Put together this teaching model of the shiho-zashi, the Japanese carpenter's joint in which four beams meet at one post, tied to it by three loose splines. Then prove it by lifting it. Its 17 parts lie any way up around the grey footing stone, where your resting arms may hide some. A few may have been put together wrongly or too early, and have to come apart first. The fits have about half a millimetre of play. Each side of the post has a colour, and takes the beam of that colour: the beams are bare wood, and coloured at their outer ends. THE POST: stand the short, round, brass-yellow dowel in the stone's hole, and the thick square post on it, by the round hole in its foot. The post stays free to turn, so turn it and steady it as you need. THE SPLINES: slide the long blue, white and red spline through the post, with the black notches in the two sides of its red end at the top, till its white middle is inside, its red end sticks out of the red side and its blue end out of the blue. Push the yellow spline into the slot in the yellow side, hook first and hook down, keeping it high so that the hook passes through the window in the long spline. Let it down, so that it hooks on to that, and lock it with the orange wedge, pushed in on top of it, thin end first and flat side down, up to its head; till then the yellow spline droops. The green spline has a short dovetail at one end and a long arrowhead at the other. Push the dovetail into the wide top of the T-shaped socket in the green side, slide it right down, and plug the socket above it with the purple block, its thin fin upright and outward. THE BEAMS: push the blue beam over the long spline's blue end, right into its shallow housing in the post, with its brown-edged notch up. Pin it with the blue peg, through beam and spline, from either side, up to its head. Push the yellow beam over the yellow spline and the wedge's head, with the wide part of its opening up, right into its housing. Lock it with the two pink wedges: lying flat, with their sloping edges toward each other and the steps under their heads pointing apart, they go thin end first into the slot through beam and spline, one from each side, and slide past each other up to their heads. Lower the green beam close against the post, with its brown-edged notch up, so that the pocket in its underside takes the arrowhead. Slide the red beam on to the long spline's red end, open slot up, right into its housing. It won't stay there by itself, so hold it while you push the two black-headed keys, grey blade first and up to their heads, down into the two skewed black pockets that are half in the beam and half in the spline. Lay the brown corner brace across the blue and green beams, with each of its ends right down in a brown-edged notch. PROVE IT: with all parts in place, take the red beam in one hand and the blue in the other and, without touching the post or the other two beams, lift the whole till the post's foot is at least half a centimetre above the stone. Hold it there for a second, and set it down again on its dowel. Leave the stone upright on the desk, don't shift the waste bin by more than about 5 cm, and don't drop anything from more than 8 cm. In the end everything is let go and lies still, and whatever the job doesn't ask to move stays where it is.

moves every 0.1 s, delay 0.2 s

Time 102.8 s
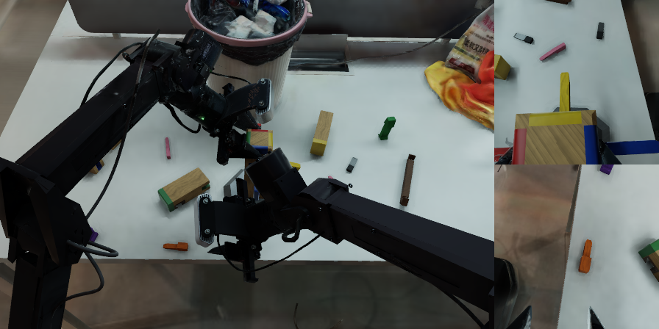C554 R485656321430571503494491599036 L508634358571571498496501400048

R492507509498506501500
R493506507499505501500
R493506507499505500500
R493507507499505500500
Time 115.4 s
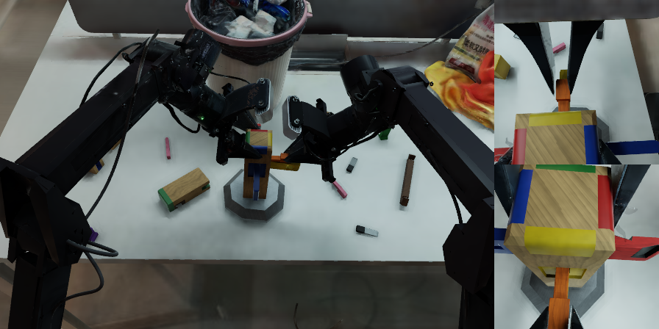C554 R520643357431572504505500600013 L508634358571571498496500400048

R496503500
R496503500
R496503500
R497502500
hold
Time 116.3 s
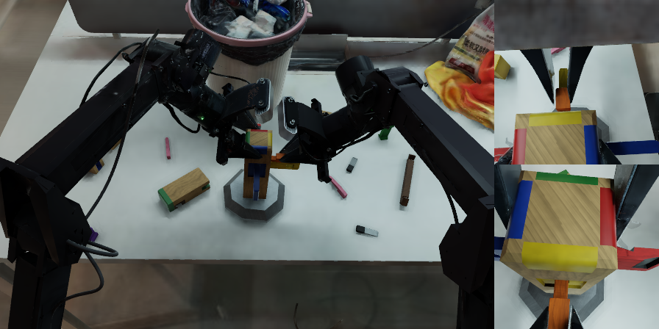C554 R518643357430571503504499600013 L508634358571571498496500400048

R503501500
R502501501
R502501500
R502501500
hold
R498500500
R495500500
R494499500
R492499500
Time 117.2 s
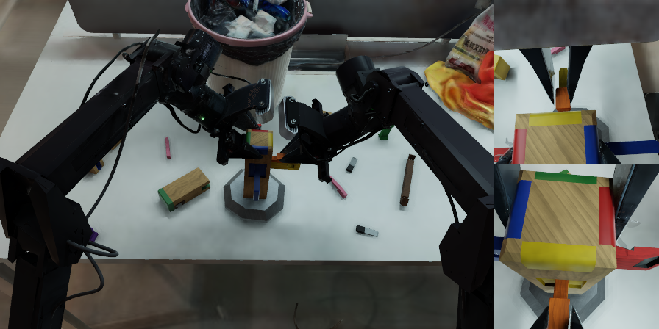C554 R519643357430571503504500600012 L508634358571571497496501400048

R490500500
R489500500
R488500500501500502490
R488500500
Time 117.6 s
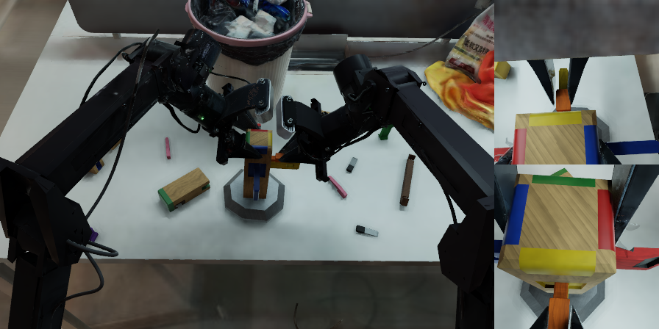C554 R518643357431572504505500600013 L508634358571571498496500400048

R489500500
R494499500
R496499500
R496499500
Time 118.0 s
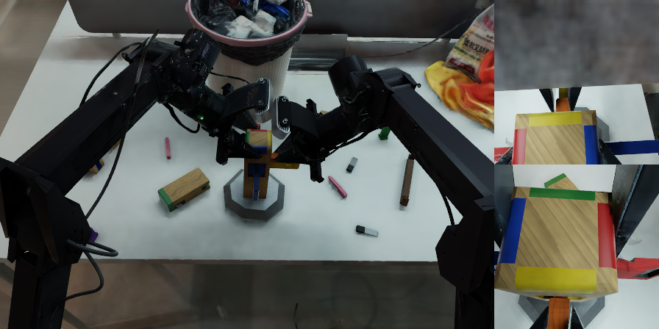C554 R516643358430571504506500600013 L507634358571571498496500400048

R496499500
R497499500
R498499500
hold
hold
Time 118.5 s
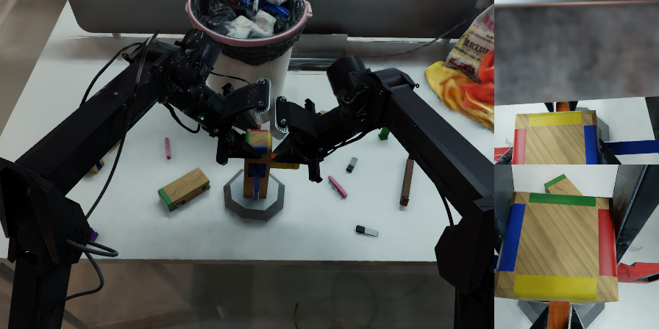C554 R515643357430571504505500600013 L508634358571571498496500400048

hold
hold
R500498500
R500498500500500500528
R500499500500500500528
R500499500500500500522
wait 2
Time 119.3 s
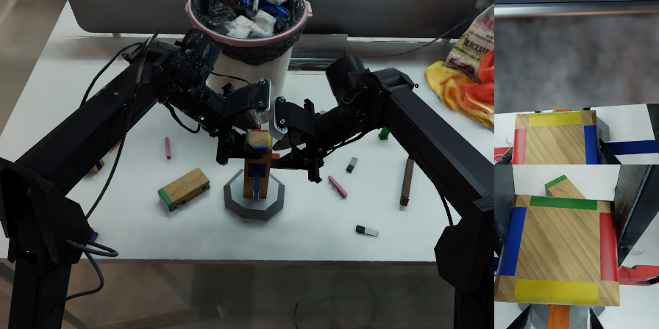C554 R515643357430571504505499600037 L508634358571571498496501400048

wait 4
R508487500
R515475500
R519477504500507500500
R517486507499513501500
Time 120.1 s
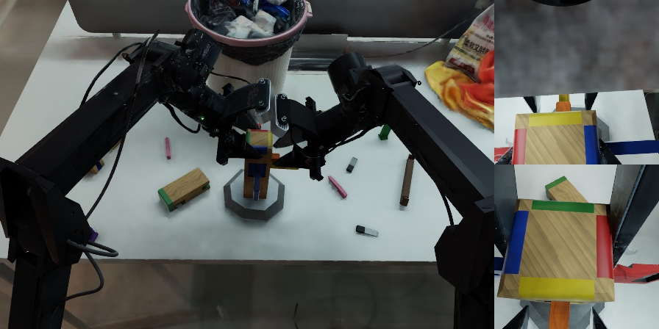C554 R516640358430572504506500600039 L508634358571571498496500400048

R512495511500518500500
R510498516502520500500
R510500518502521500513
R510501519502522500513
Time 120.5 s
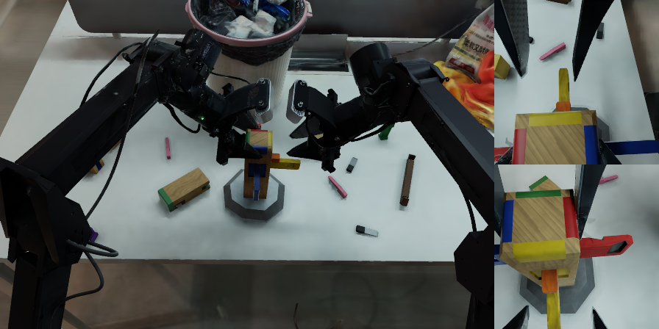C554 R522636360432572514522501598039 L508634358571571498496500400048

R510500520502523500507
R510500520502523500500
R509500520502522500500
R509501519503522501500
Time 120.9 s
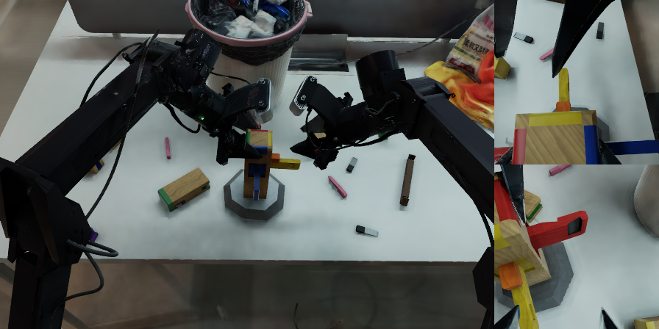C554 R526638365438572531547502588051 L508634358571571498496500400048

R509502519503522501500
R509501520503523500500
R510501520503523500500
R510502520503523501500
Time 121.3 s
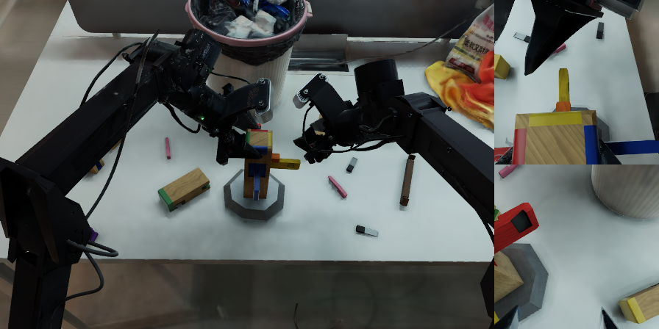C554 R530641370449573546569501573051 L508634358571571498496500400048

R511503520503523501500
R510504520503523501500
R510508520502522500500
R511512519501522500500
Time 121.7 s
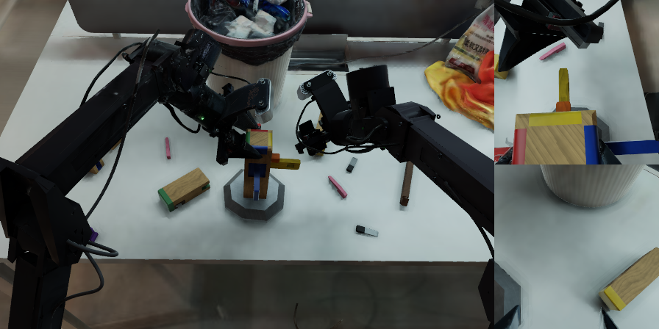C554 R533643376464572559586501552051 L508634358571571498496500400048

R512511519502523500500
R511508520503523500500
R511507520503523500500
R511509520503523501500
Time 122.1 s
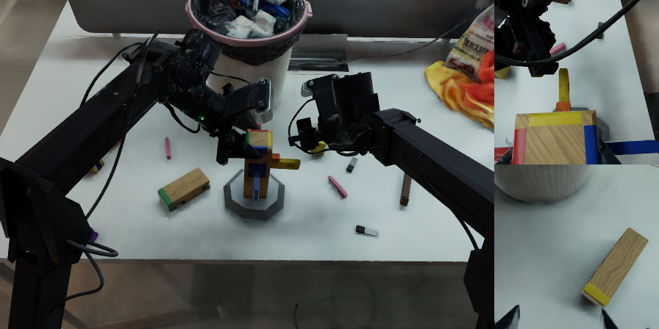C554 R537649382481573566596501528051 L508634358571571498496500400048

R512510519503523500500
R511508517503522500500
R509504512503516500500
R508503509502513500500
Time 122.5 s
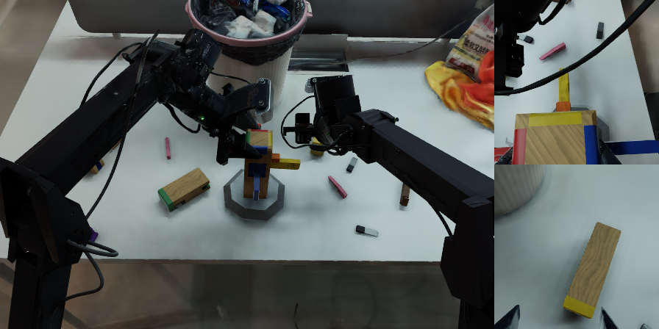C554 R540654388499573569600501501051 L508634358571571498496500400048

R508503509502512499500
R507503508502512499500
R507503506502510499500
R505500504502507499500
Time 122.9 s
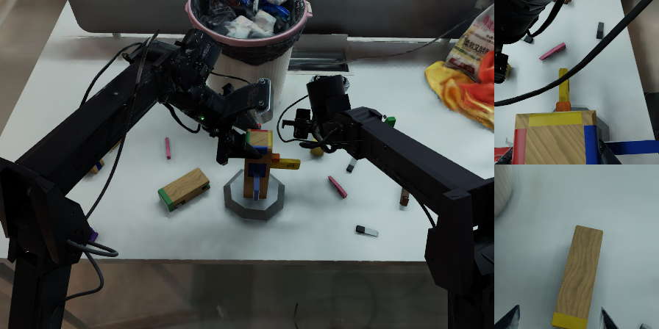C554 R542657391509572569599501486051 L508634358571571498496500400048

R505499505502507498500
R505500506502508498500
R506502507502510499500
R506501504502507499500
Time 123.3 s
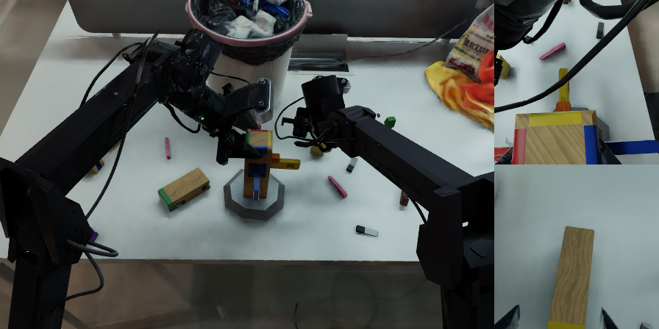C554 R544658392514572568598501478051 L508634358571571498496500400048

R505498502502504498500
R503496502502502498500
R503496502502502498500
R503496502502502498500
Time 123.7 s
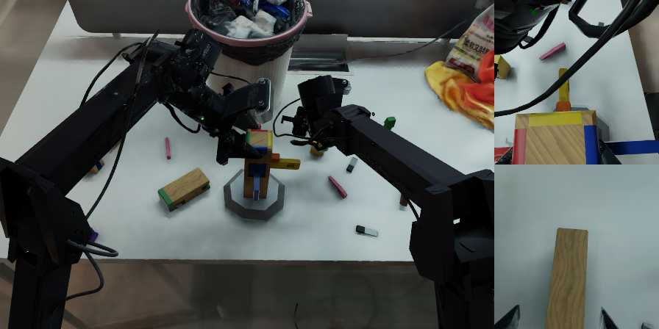C554 R544660393518572567596501473051 L508634358571571498496500400048

R503496502502502498500
R501497501
R500498501
hold
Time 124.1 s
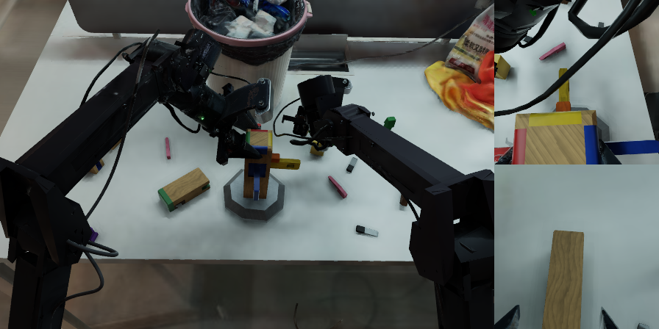C554 R545659393520571567596500472051 L508634358571571498496500400048

hold
hold
hold
hold
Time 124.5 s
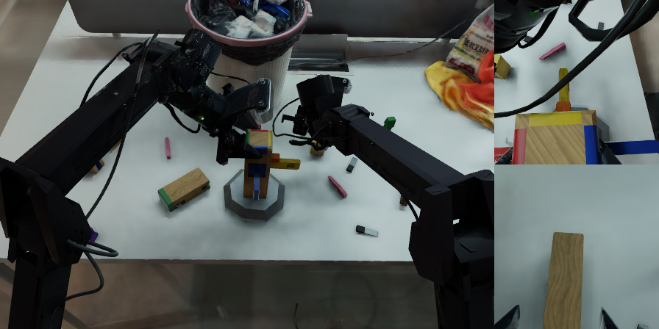C554 R545659393520571568596500471051 L508634358571571498496500400048

R502510506
R503518510
R503517508
R502514507
R501510509
R500512508
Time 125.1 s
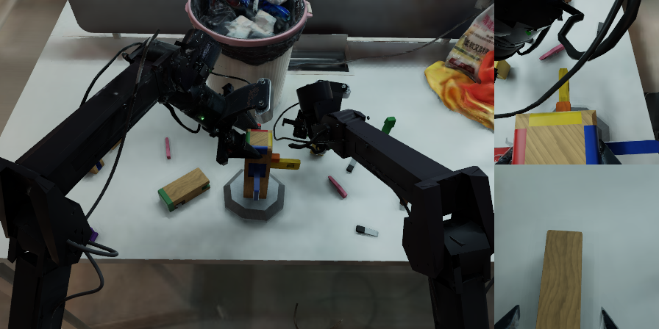C554 R546665396522571567595500470051 L508634358571571498496500400048

R501511506
R500508505
R500506505
R499507505
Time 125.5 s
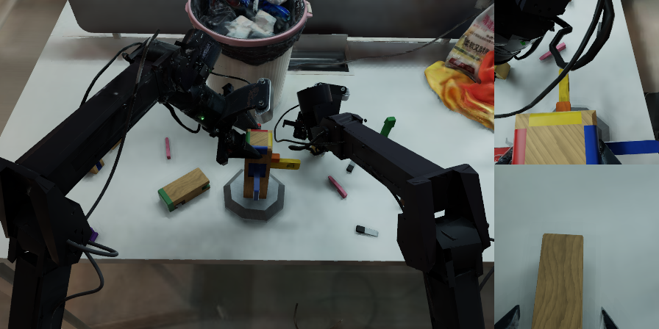C554 R547669398522570568595500470051 L508634358571571498496500400048

R499507504
R499508504
R500505503
R500503502
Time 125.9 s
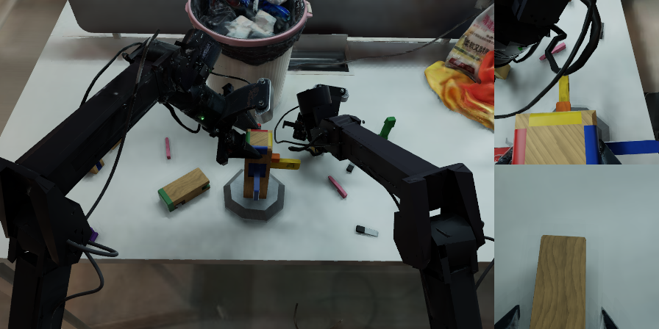C554 R547671400522570568595500470051 L508634358571571498496500400048

hold
hold
hold
R498501500499499501466
R499500500499499501466
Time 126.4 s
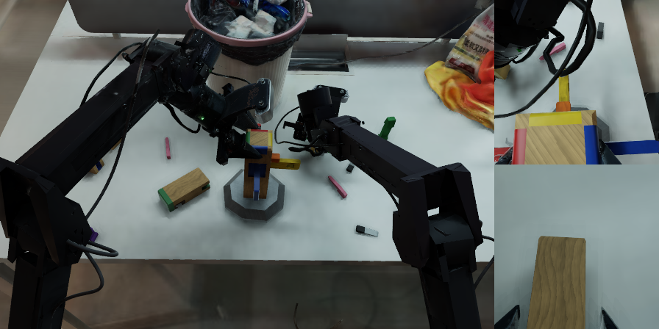C554 R547672400521570568595500470051 L508634358571571498496500400048

R500500500499500500479
R500501499499500500487
R500501499499500500487
R500501499499500500487
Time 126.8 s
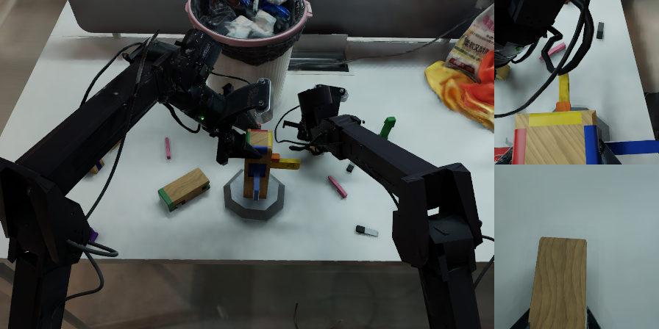C554 R547672401520571568596501470032 L508634358571571498496500400048

hold
hold
hold
hold
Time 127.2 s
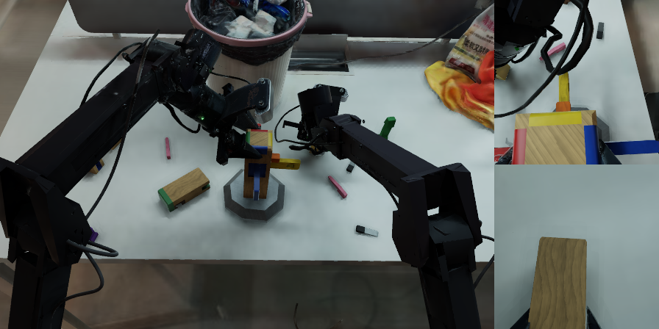C554 R547672401520571568596501471032 L508634358571571498496500400048

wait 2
R500486498500498500490
R500472496500496500490
R500468490500488500490
R500468489503482500490
R499474488504479500490
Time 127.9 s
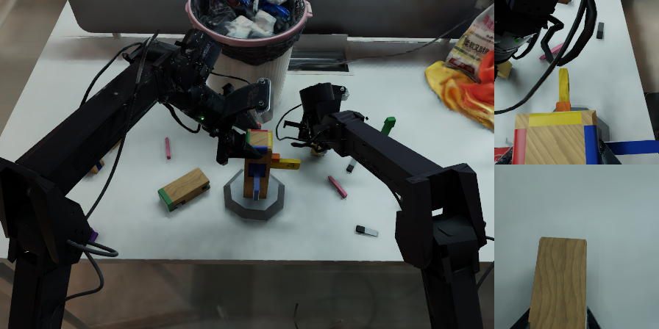C554 R547669398518573566597500475032 L508634358571571498496500400048

R499476488504478500490
R497475488505478500490
R496474489505477501490
R496476489505477501490
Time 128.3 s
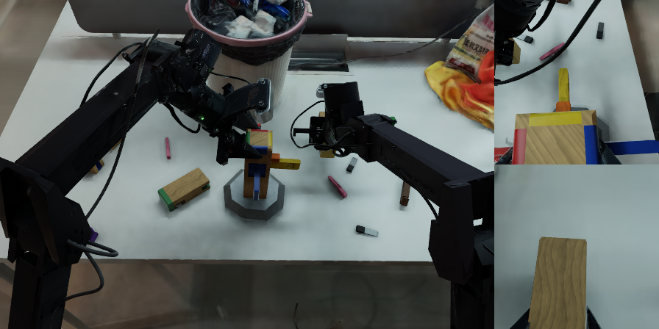C554 R548663392500574567600500499032 L508634358571571498496500400048

R497477487505477500490
R497478486505478500490
R496479486505477500490
R496481485504477500490
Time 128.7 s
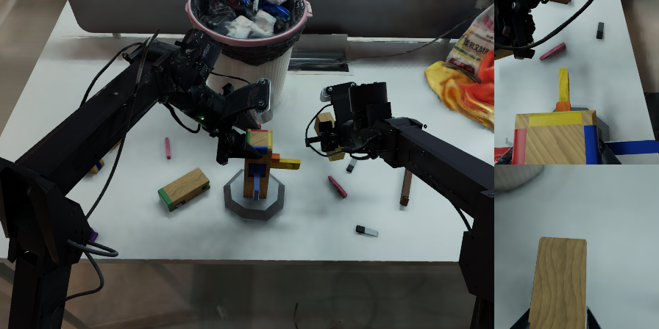C554 R548658386482573566597501526032 L508634358571571498496500400048

R497483483503477500490
R497485482503477500490
R496486481503476501490
R496487481503476501490
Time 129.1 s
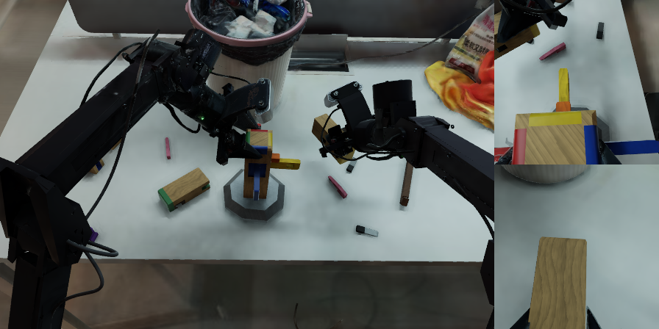C554 R547653380464572559586501550032 L508634358571571498496500400048

R496487481503476501490
R496486482503476501490
R496486481503476501490
R496489481503476501490
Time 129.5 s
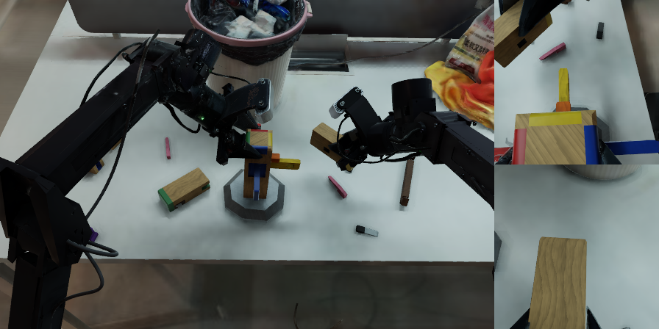C554 R547651373449572547569502572032 L508634358571571498496500400048

R496494480502476501490
R496495480501476501490
R496495479501476502490
R496494479501476503490
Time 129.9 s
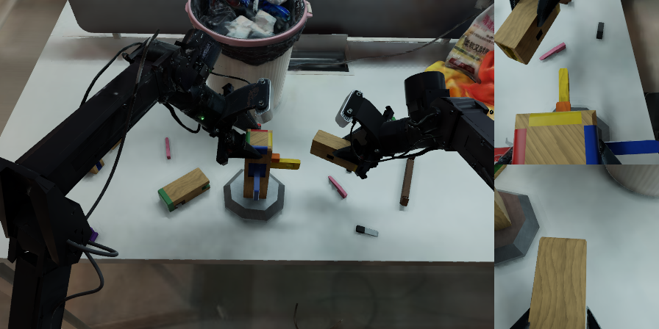C554 R547648367439572533547500588032 L508634358571571498496500400048

R495494478501476503490
R495495485501484503490
R495494486501486503490
R496493488501487503490
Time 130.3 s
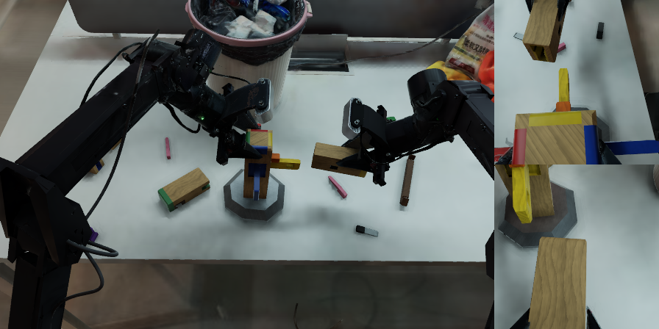C554 R547647361432572515522500598032 L508634358571571498496500400048

R496494489500489504490
R493495492499493504490
R490495495500496503490
R488495497500498503490
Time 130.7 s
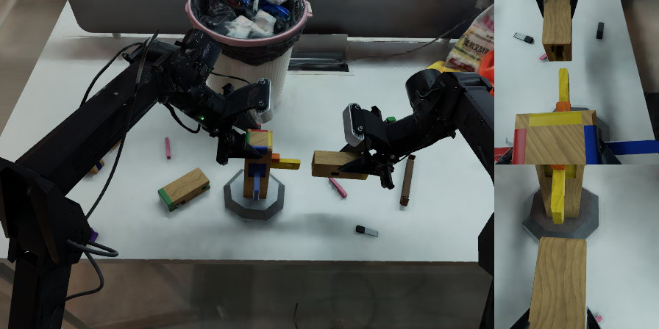C554 R546647357431572506508500600032 L508634358571571498496500400048

R487495497500498503490
R489494498500499503490
R492494499500499503490
R494495499501500503490
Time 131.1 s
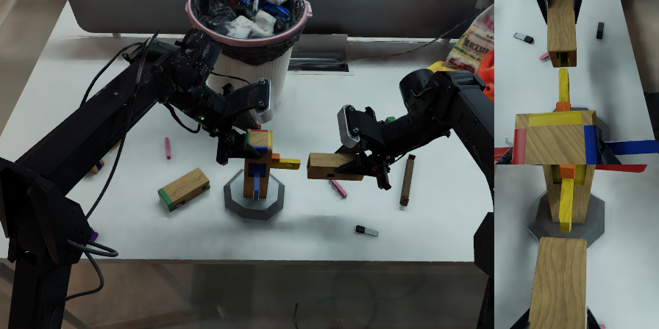C554 R544647356430572504505500600032 L508634358571571498496500400048

R495495499500500503490
R496495499500500503490
R496493499500499503490
R496494498500499503490
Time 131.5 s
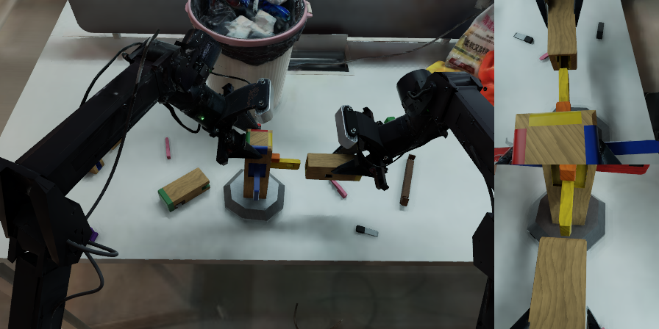C554 R543647357430572504505500600032 L508634358571571498496500400048

R496496498
R497498499
R498499499
R499499500
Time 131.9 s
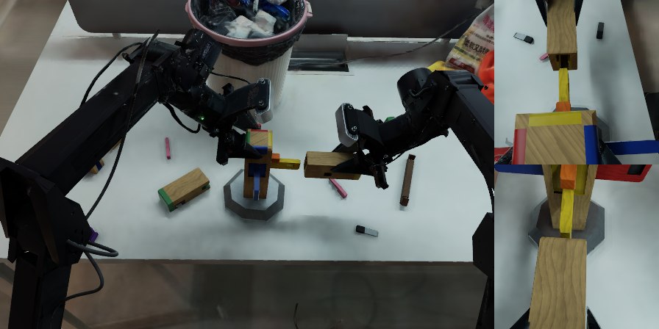C554 R542646356429570503505500600032 L508634358571571498496500400048

hold
hold
R498499501500500502490
R495499501500499503490
R496500501
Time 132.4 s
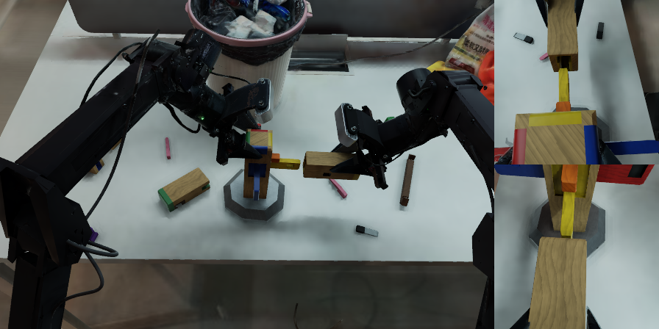C554 R542645356428570503505500600032 L508634358571571498496500400048

R498501501
R500502502
R500502502
R500503501
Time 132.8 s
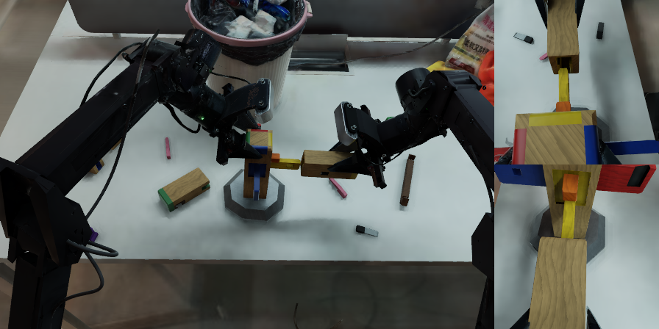C554 R541645356427568503504500600032 L508634358571571498496500400048

R500503500
hold
hold
hold
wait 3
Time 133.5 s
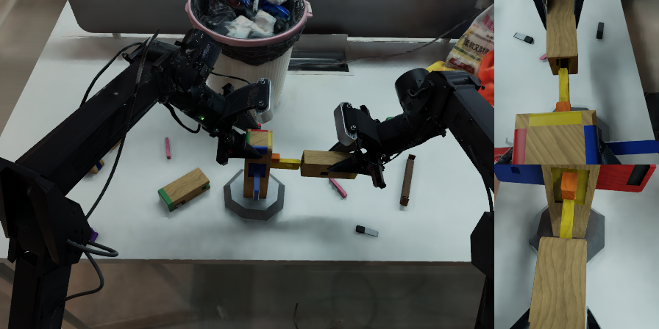C554 R541645357427568503504500600032 L508634358571571498496500400048

hold
R499500500
R497500500500501499490
R495500500
R495499500
R497497501
R497497501
R498497500
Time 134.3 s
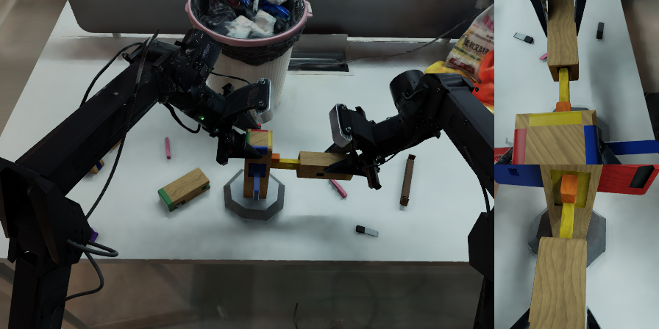C554 R539646357426568502504500600032 L508634358571571498496501400048

R500497501
R502497501
R502497501
R502497501
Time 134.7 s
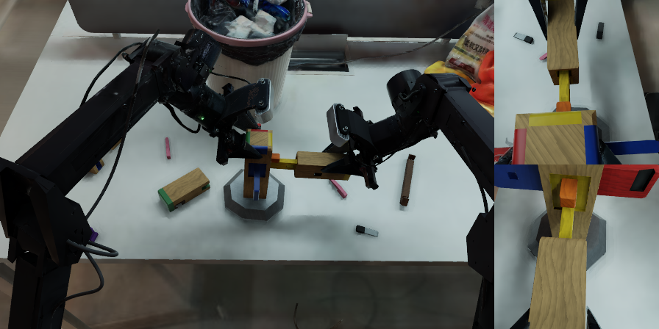C554 R538646357426568502504501600032 L508634358571571498496500400048

R502497501
R502497501
R501498500
hold
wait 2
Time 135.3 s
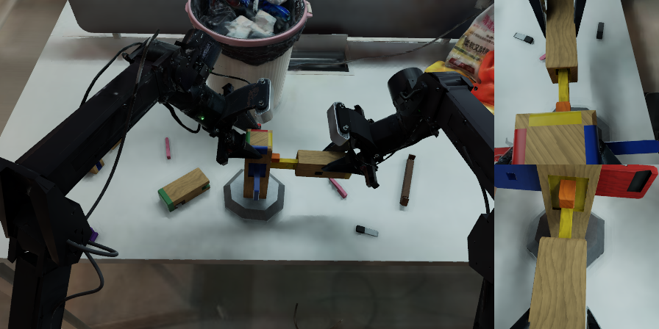C554 R538645357427568503504500600032 L508634358571571498496500400048

hold
R497500500
R494498500
R489498500
R487497501
R486497501
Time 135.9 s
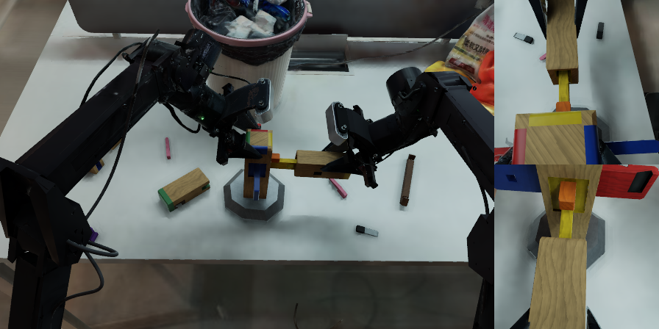C554 R537645357427569503504501600032 L508634358571571498496501400048

R486497501
R484498501
R479497500
R480498500500498503490
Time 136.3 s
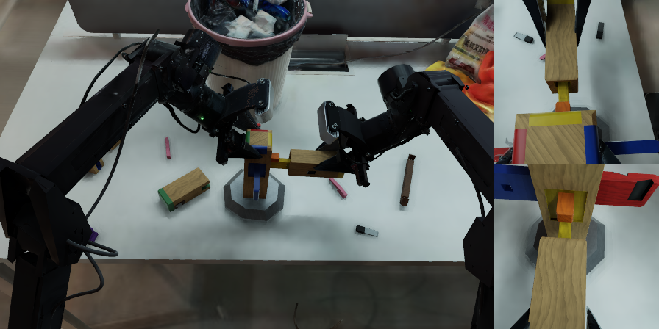C554 R535645357429570504506501600032 L507634358571571498496500400048

R478497499500497503490 L502500499
R476497498500497504490 L503500498
R473498498500497505490 L503500498
R474498498500497506490 L503500498
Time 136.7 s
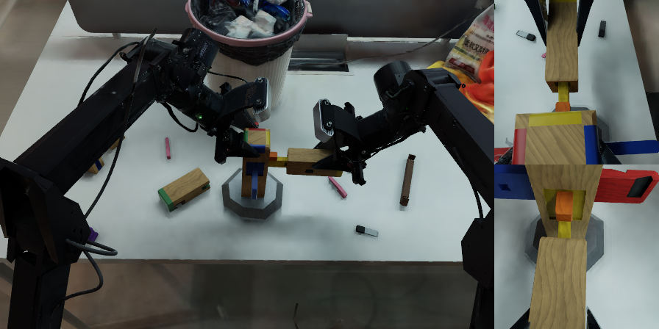C554 R534645357431572505507500600032 L507634359570571498497501400048

R473497498501496506490 L504500497
R471497497501496506490 L506500496
R470497497500496506490 L506500496
R469497497500496507490 L507500496
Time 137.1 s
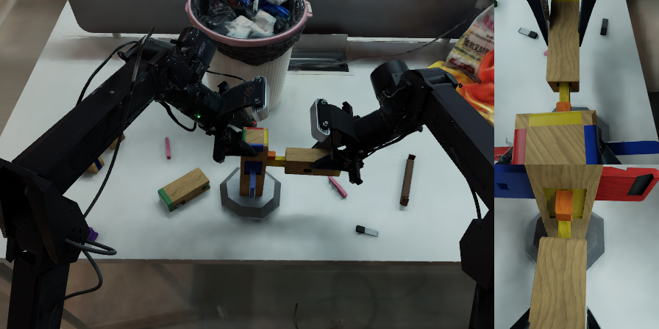C554 R533645358432573505508500600032 L506634359570571499498501400048

R470497496500496507490 L508500495
R471497496500496507490 L508500495
R471497496499496507490 L509500495
R472497495499495507490 L509500495
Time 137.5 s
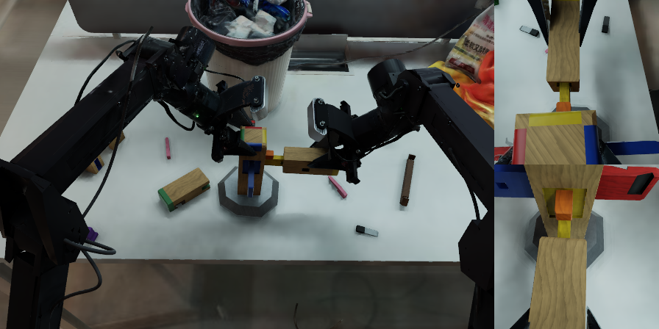C554 R532645358433574506509499600032 L505634360569572500498501400048

R472497495499495508490 L509500495
R472497495499495508490 L510500495
R472497495499495508490 L510500495
R472497495499495508490 L509500495
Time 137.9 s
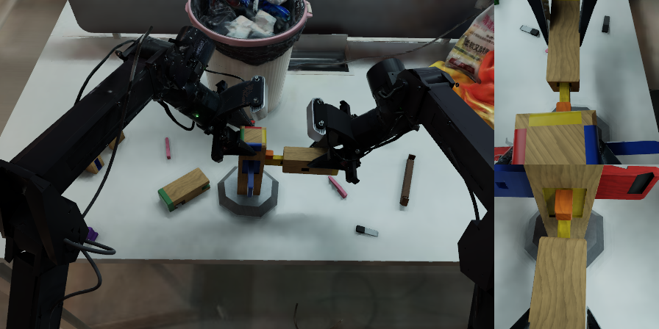C554 R532645358433574506509499600032 L505634360569572500498502400048

R472497495499495508490 L510500494499502498490
R472497495499495508490 L510500494499502498490
R472497495499495508490 L510500495499502498490
R472497495499496508490 L510500495499502498490
R472497495499496508490 L510500495499502498490
R500500500500500500490 L510500495499502498490
L510500495499503498490
L510500495499502498490
R497501500 L508500495498502498490
R496501500 L507500495498502498490
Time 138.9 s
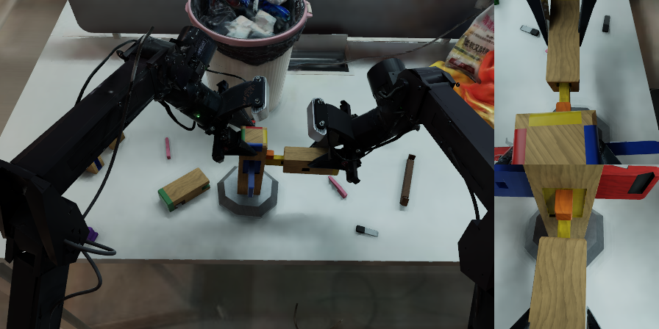C554 R532645358433574506508499600032 L505634360569572500498502400048

R496500500 L506500495498502498490
R496500500 L506500495498502498490
R496500500 L506500495498502498490
R494500500 L506500496498502498490
R493501500 L506500495498502498490
R491501500 L505500495498502498490
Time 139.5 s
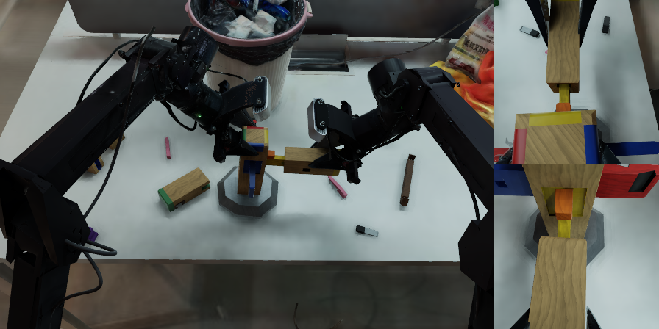C554 R532645358434575506509499600032 L506634359569572500498502400048

R489501500500499502490 L505500495498502498490
R487500500 L505500495498502498490
R485500500500498503490 L506500495498502498490
R484500500500498504490 L506500495498502498490
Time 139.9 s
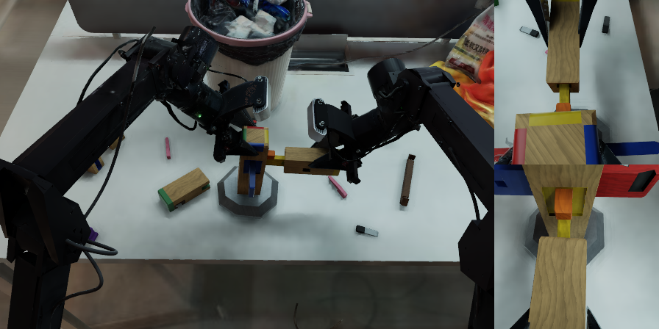C554 R532645358434575506509499600032 L506634360569572500498502400048

R482500500500498505490 L505500495498502498490
R480499501500497505490 L505500495498502498490
R479499501500497506490 L506500495498502498490
R477499500501497506490 L506500495499502498490
